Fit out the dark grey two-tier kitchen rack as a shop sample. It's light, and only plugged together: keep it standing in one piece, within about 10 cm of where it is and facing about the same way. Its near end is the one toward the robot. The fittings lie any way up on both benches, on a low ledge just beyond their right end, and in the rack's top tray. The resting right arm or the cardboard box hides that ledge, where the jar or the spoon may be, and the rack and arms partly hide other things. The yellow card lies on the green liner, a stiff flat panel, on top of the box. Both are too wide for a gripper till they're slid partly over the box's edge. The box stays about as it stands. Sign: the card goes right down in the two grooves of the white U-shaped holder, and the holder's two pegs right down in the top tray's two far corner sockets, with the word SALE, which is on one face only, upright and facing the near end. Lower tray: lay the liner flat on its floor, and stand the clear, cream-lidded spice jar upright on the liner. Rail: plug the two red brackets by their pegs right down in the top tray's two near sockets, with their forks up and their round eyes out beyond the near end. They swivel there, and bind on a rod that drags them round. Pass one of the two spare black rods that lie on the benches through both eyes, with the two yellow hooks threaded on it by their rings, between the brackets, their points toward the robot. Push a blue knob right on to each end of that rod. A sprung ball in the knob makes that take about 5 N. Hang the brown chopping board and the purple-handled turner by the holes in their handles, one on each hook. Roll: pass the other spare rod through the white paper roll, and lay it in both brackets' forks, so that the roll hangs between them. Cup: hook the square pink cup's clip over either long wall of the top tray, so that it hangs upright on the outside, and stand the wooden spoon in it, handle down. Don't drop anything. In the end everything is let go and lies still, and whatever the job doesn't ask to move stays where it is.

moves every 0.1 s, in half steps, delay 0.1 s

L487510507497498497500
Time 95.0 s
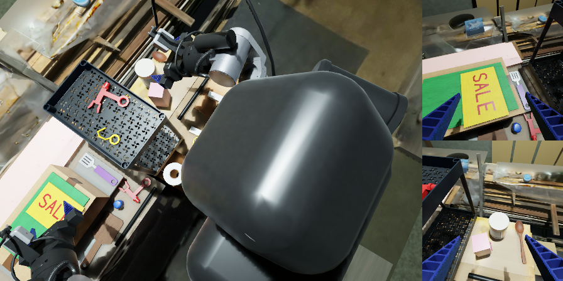C580 R459673347424557531538500592104e555669302 L388675235444558559574502568103e476661166

L473518512495494494500
L452532522491490487500
L439542529488488484500
L422552539485486481500
L412562543483484478500
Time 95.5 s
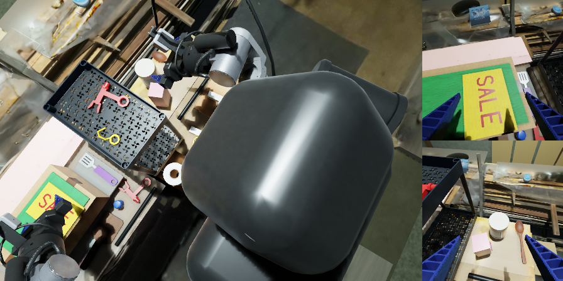C580 R459673347424557531538500592104e555669302 L377682239445567550568501574103e465659174

L415558540483484478460
L424554535484484480460
L437544529486488485466
L451536526491490487485
L467528517493492490495
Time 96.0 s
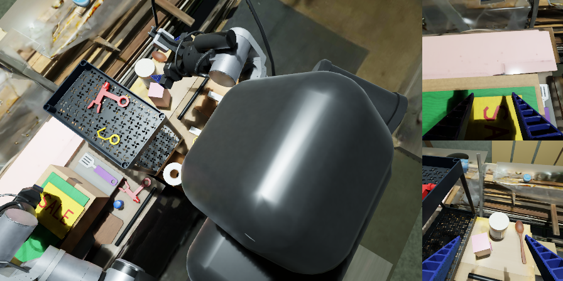C580 R459673347424557531538500592104e555669302 L357696248451581532557502582059e446648194

L477518513495496494500
L490510507
L498504504
hold
hold
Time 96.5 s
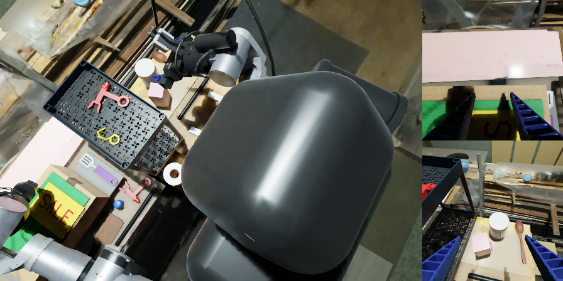C580 R459673347424557531538500592104e555669302 L353699249454584528555502584056e442642201

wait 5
L501504501
L501510501
L501510499
L503512497
L503514497
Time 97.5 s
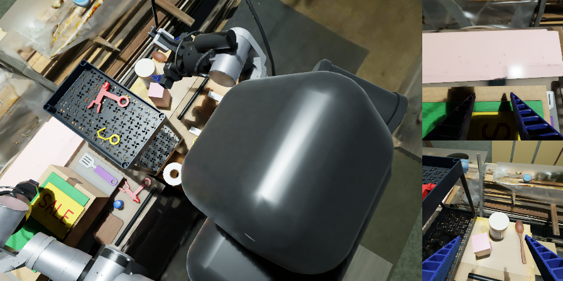C580 R459673347424557531538500592104e555669302 L353700250453584529555502583056e442642202

L503512497
L503512497
L501514499
L503514497
L502512496
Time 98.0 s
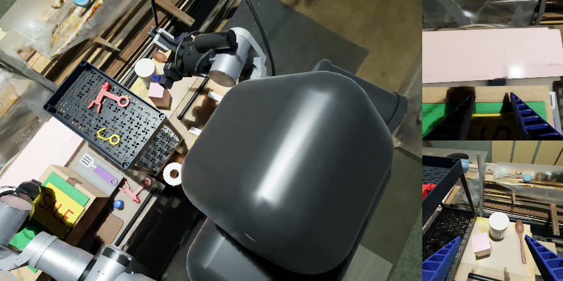C580 R459673347424557531538500592104e555669302 L353702250454584529555502583056e442643202

L503512497
L503514497
L503514497
L502514496
L500514497
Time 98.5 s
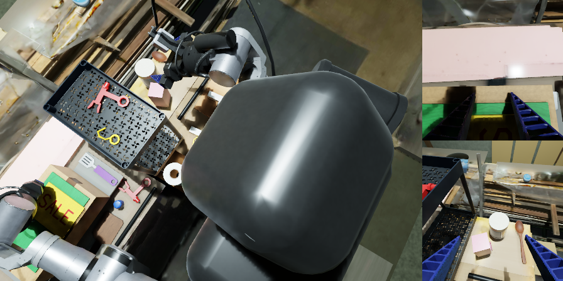C580 R459673347424557531538500592104e555669302 L353705250453584529555502583056e443643202

L502514496
L503514497
L500500500
L500500500500500500500
hold
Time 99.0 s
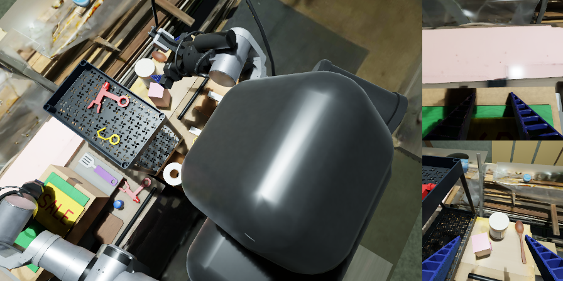C580 R459673347424557531538500592104e555669302 L353706250453583529555502583056e443643203

hold
L501496499
L500488500
L512490492
L522492483
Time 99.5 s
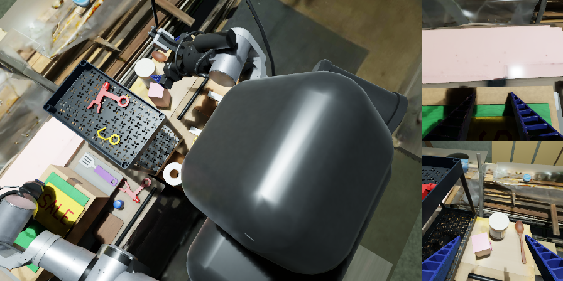C580 R459673347424557531538500592104e555669302 L354705251453583529556502583056e443644202

L528500474
L526498476
L528500474
L529502473
L528502477
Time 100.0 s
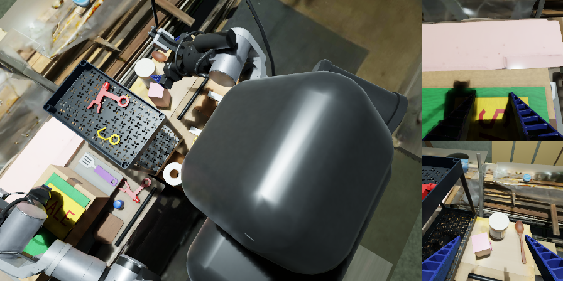C580 R459673347424557531538500592104e555669302 L360703246452583530556502583056e448650195

L525504480
L523506481
L516508485
L513508485
L516508485
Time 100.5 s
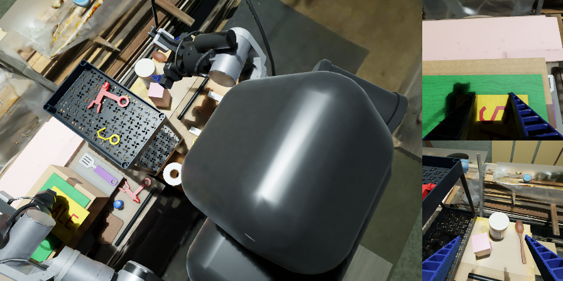C580 R459673347424557531538500592104e555669302 L364702243452582530556503583056e452653191

L516508485
L516510485
L516510485
L516510485
L512510486
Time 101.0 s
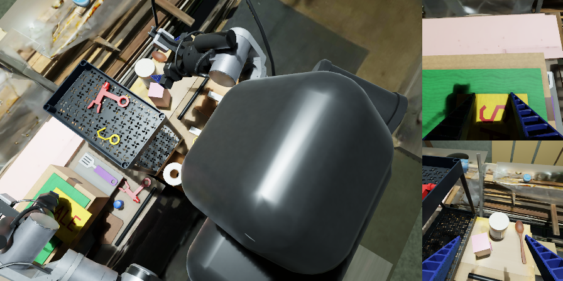C580 R459673347424557531538500592104e555669302 L366702242451582530556503583056e453655189

L509512489
L507512490
L507512490
L507512490
L507512490
L507512490
L507512490
L505492493
L503472494
L507458493496500501500
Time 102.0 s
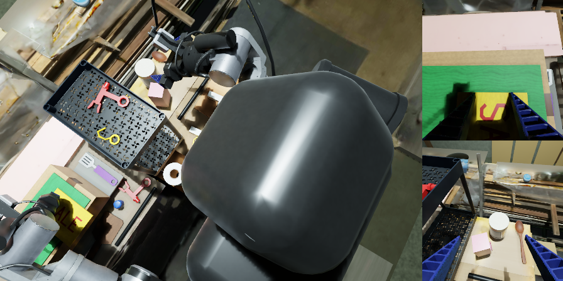C580 R459673347424557531538500592104e555669302 L368701241453583529556502583056e454655188

L512448495495502507500
L535464482484504515500
L552480471474506522500
L575488466463510528500
L585486462458512534500
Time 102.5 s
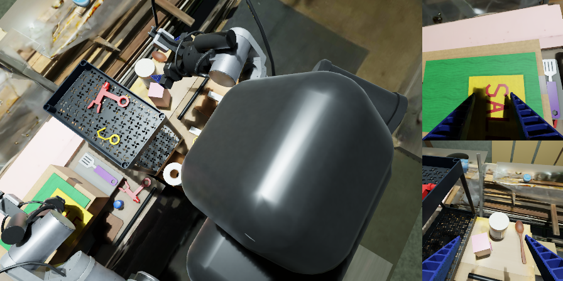C580 R459673347424557531538500592104e555669302 L376693236443580518556522580056e457657183

L594488463456516535477
L594490463456516535477
L591498466452514536487
L588504471449514539500
L577520481447512540500
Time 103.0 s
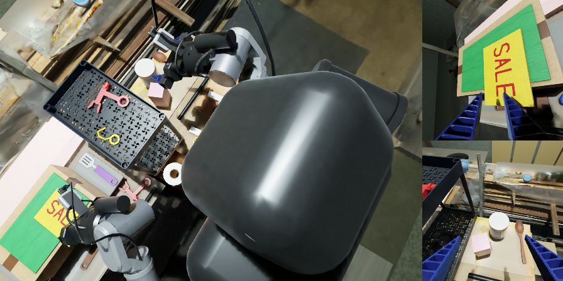C580 R459673347424557531538500592104e555669302 L397689225419558494546571553034e471662173

L566532486443510542500e572528510
L545548496445508537500e571534533
L531560504449504533500
L514548503458502531500
L508538506466502526500
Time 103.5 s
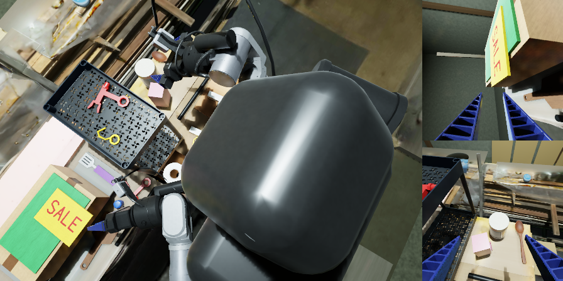C580 R459673347424557531538500592104e555669302 L409697224403518482517598511034e484668177

L503524503477500519500e528514537
L503518503484500512500e531510528
L503514494491498502500
L500506494
hold
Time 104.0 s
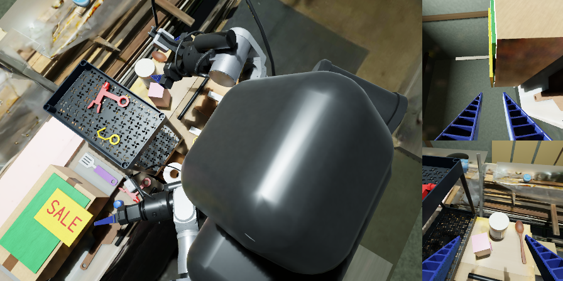C580 R459673347424557531538500592104e555669302 L410701225402504481505600495034e488670185

hold
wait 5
L482500495
L462500491500502500500
L452498490
L456498491
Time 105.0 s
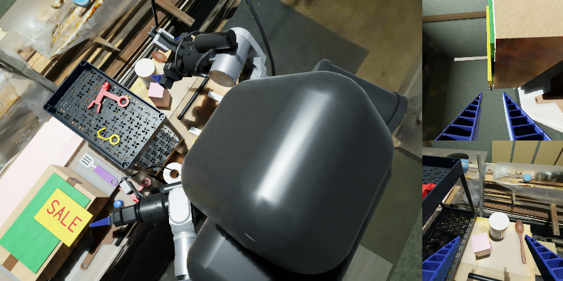C580 R459673347424557531538500592104e555669302 L405702224402504482505600495034e486670184

L461498493
L465498494
L480498496499500501466
L493498498499500501466
L497498500499500501480
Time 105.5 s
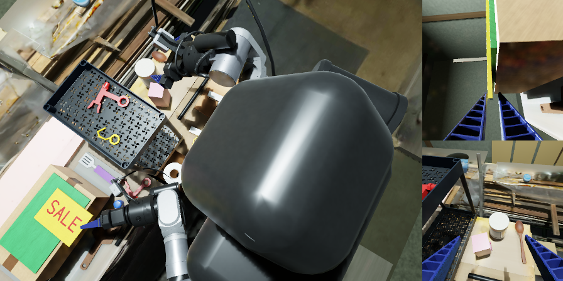C580 R459673347424557531538500592104e555669302 L398702222402504482505600495012e482669184

L497500500500500500495
L500500500500500500495
L500500500500500500495
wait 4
R497518511 L504480496
R495536521499504499500 L509460495
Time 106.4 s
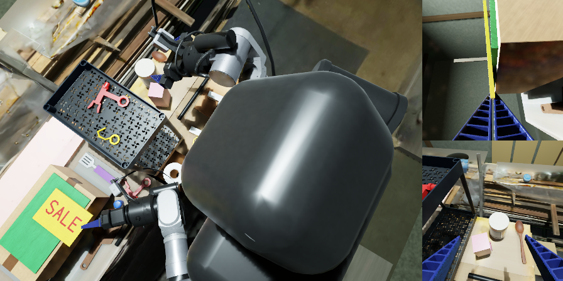C580 R459673347424557531538500593104e556669302 L398701222402504482505600494005e482668183

R496568539499508496500e532494523 L503444500500504503496
R491586549497508497500e537492534 L494436508498508504496
R496612564497508494500 L469434528495518510496
R494620573496510496500 L448436547494528514496e468484477
R503614586494512500460e513488537 L431428561489534518496e454478477
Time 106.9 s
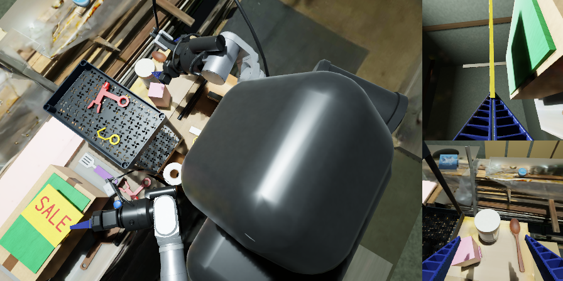C580 R456693360427558535544501590104e561668307 L394687226400499491500600491004e478665176

R510600594496510504460e515484552 L425422566488536519496
R524578594494504508460 L428418572484540518496
R530558592489502515478 L436420575481542518496
R535532579485496514490 L449420580478544515496
R530522551478490512500 L460426586475546512496
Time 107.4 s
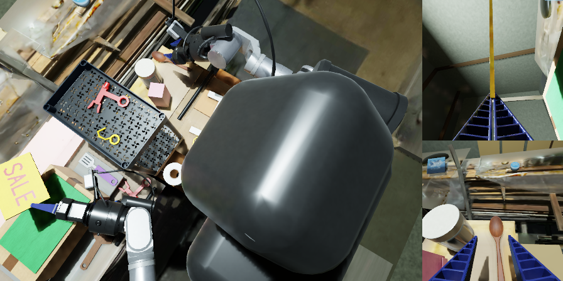C580 R460712381422554533546513588050e565663319 L377669244405487528481596480004e463655169

R527516508470484503500 L475426588471548513496
R531520472463480493500 L482428587467550511496
R531516436460476483500 L497430582466552510496
R536516418456476476500 L507428578466554510496
R546514408460478466500 L523432569463556510496
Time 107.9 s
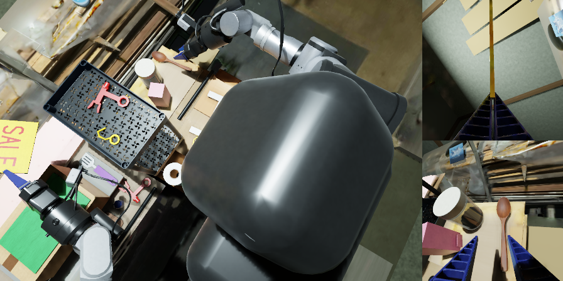C580 R468717375422563500533540586049e568653333 L372652266429495571461586467004e448635161

R556516410468480456500 L530430559461558511496
R564514413475480449500 L539436545470548511496
R539506453489490470500 L519458518478530509496
R541506456493490469500 L522474524486524508496
R532508467494494476500 L523476519481526506496
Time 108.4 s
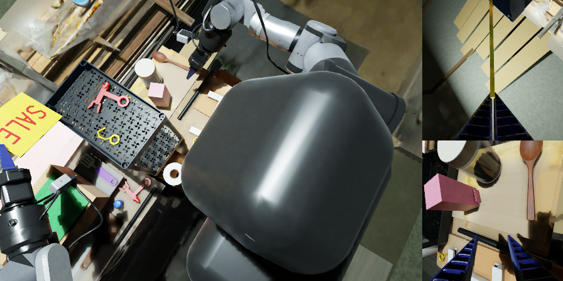C580 R481720356450582474538548579049e566647340 L381639278463512592442574467004e441614158

R508500488500494492500 L515480505483522505496e484404518
R534504474501494472500 L524472502481526509496e491408519
R534502474501494472500 L531478501480526508496
R540502463503488465500 L545464508478534509496
R535504476501494472500 L534476504481526506496
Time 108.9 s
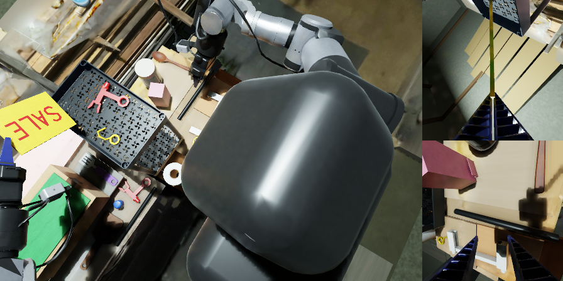C580 R489721349471591471544540581049e562645343 L389634281486527595432567471004e438591164

R535498473507490466500 L547464501477532510496
R556498473516488450500 L574462497468546510496
R549494474520484451500 L577452498470550511496
R539496478517486460500 L571460497473546512496
R529496484511490471500 L557468497477536508496
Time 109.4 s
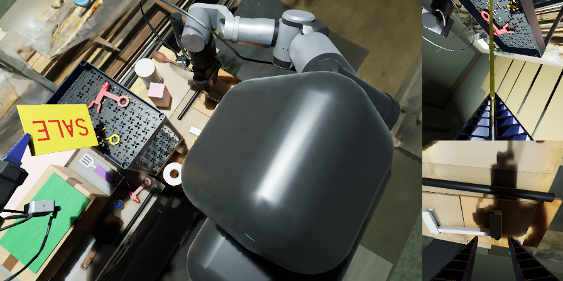C580 R501721343510598481547512587049e552643345 L407625280518549585419556484004e438577171

R520498490508494479500e470476514 L547472498481528506496
R513500496506496489500e482468519 L531482498491522502496
R507500505504498496500 L510492499497510503496
hold
hold
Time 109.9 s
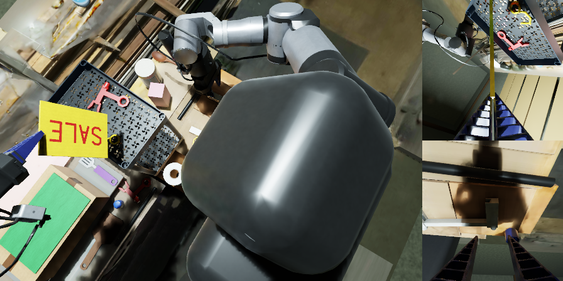C580 R505721340523596487544502590049e547640346 L416620280532557575416554496004e438571179

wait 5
L504484504503502489496
L508468509505504479496
L511444515511506462496
L513426518516508453496e471544540
L512412519518510443496e470554550
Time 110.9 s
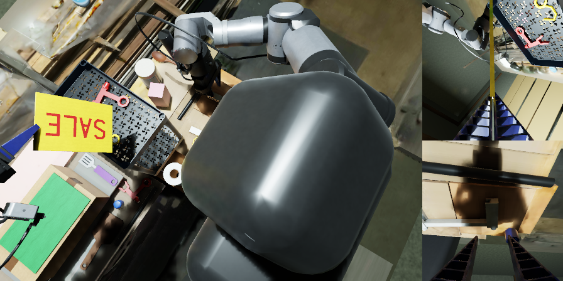C580 R505721341523596487545502589049e547639346 L419612282547545576428569503004e436574184

L515398522522512436496
L515398525523512433496
L515398522523510433496
L513400520521512434496
L513398518521514432496
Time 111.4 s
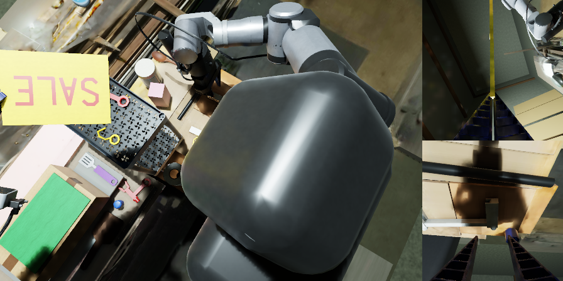C580 R505721341523596487545502589049e547639346 L424584288568494574481595525004e431586196

L500402511523514430496
L489408502523514427496
L465422489521514426496
L449432477521514426496
L422450460520512430496
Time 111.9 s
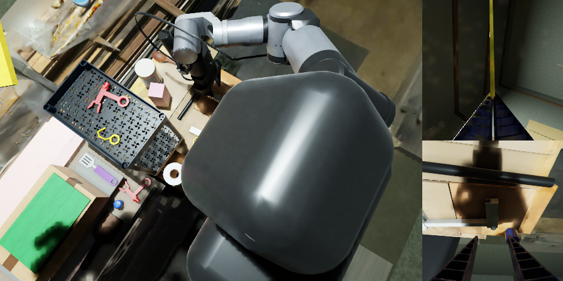C580 R505721341523596487545502589049e547639346 L419559288553438558545579543005e429594199

L410464450518512434496
L396484443518508437496
L395498442518508437496
L402516449518508431496
L411528457520508427496
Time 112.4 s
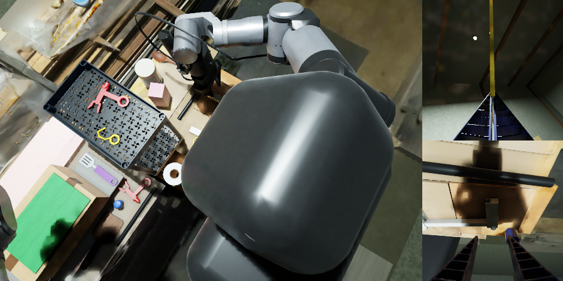C580 R505721341523596487545502589049e547639346 L394553274509409541583530547005e429603194

L429546470520510424496e504542461
L440558476522510423496e506542465
L455570484525508420496
L466576493523508422496
L477582502523510422496
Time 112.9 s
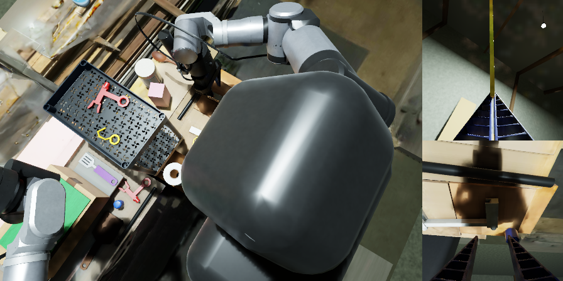C580 R505721341523596487545502589049e547639346 L375567267447419524581459542004e430611186

L480584502523508422496
L484582504523508422496
L483580502523506425496
L483580502524506423496e503524519
L482580501524506423496e503524519
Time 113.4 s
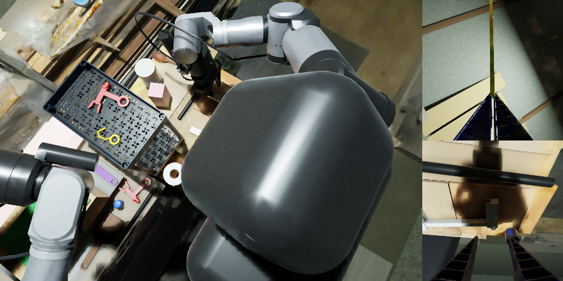C580 R505721341523596487545502589049e547639346 L368591267406471516532409525004e430615189

L479578498524504423496
L479576498523502425496
L487572501526504422496
L494566500527504420496
L513554502529502419496
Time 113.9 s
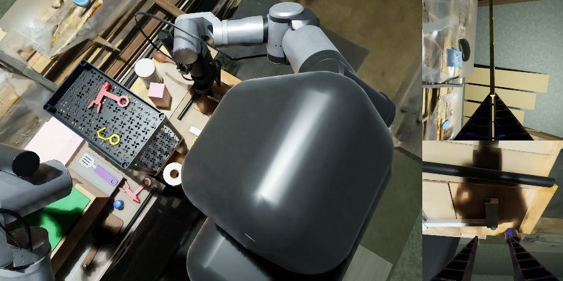C580 R505721341523596487545502589049e547639346 L365614268411539522461408505004e430616193

L527548505530502418496
L548530513532504419496
L563522513530502421496
L581504518531502425496
L591496519533502429496e497482494
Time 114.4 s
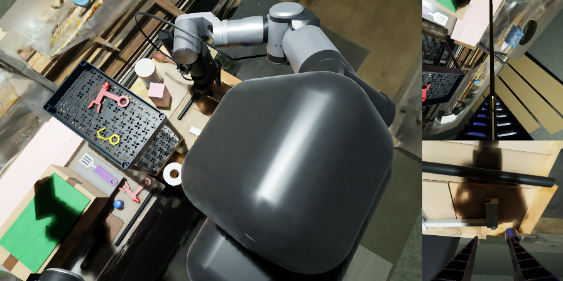C580 R505721341523596487545502589049e547639346 L378624271460582541409460490004e430613199

L598486521533502432496e498490483
L596484515528502436496
L597486520528502439496
L593488518527502440496
L577490513523502451496e505532473
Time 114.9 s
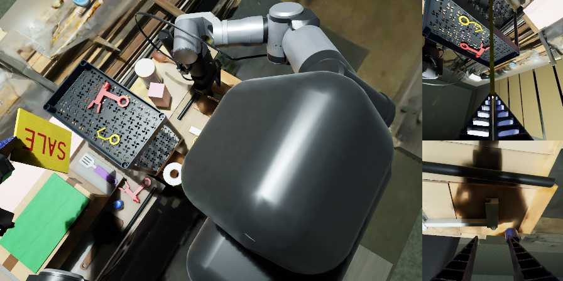C580 R505721341523596487545502589049e547639346 L405621277511576564403523490004e430615199

L562492511519502461496e504526463
L539500504510500475496
L528500504508500482496
L515496502505500490496
Le499496484
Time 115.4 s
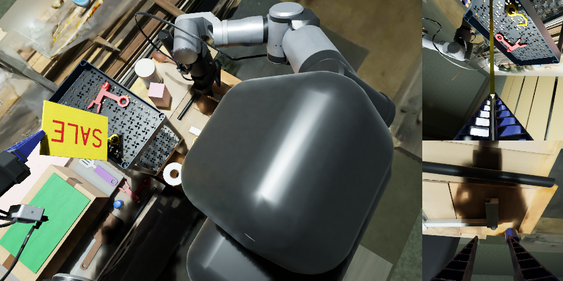C580 R505721341523596487545502589049e547639346 L417620280531562572413549496004e431621195

Le498492486
hold
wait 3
R500504500
R501510499
R501510499
